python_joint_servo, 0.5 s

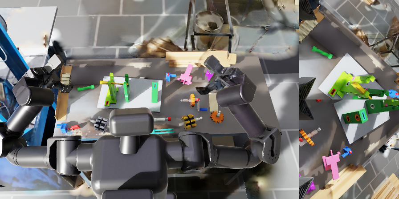R joints -10 -70 -30 -140 -21 80 75, 406 -332 248, 52 38 -77, 76 -61 21, 103. L joints -30 67 6 -140 5 86 -78, 442 322 243, 56 -31 -76, -74 -61 -29, 103. Camera -323 -65 1276, 52 -1 -85, -2 -100 0
right.servo_j([-0.168, -1.220, -0.528, -2.442, -0.369, 1.403, 1.303])
right.gripper.move(0.103)
left.servo_j([-0.520, 1.170, 0.105, -2.448, 0.083, 1.492, -1.358])
left.gripper.move(0.103)

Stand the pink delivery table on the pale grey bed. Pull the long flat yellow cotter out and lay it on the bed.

right.servo_j([-0.209, -1.641, -0.412, -2.278, -0.552, 1.120, 1.423])
left.servo_j([-1.329, 1.294, -0.747, -2.259, -0.106, 1.289, -1.768])
